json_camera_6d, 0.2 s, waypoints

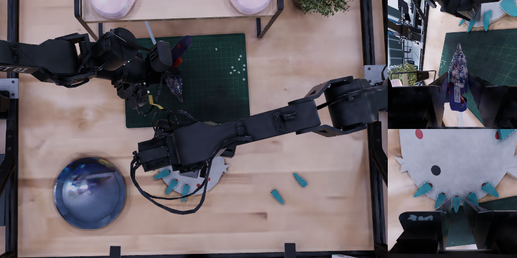R 6 13 823, 3 -8 100, -98 -19 1, 22. L -53 -116 778, 76 7 65, -63 33 70, 33. Camera 844, 0 -6 -100
{"right": {"position": [0.006, 0.013, 0.823], "rotation": [-0.193, 0.978, 0.082, -0.981, -0.195, 0.013], "gripper": 0.022}, "left": {"position": [-0.053, -0.116, 0.778], "rotation": [0.168, 0.941, -0.292, -0.631, 0.331, 0.702], "gripper": 0.033}}

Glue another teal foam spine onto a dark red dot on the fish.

{"right": {"position": [0.006, 0.013, 0.820], "rotation": [-0.194, 0.977, 0.087, -0.981, -0.196, 0.011], "gripper": 0.021}, "left": {"position": [-0.053, -0.116, 0.778], "rotation": [0.168, 0.942, -0.291, -0.631, 0.330, 0.702], "gripper": 0.000}}
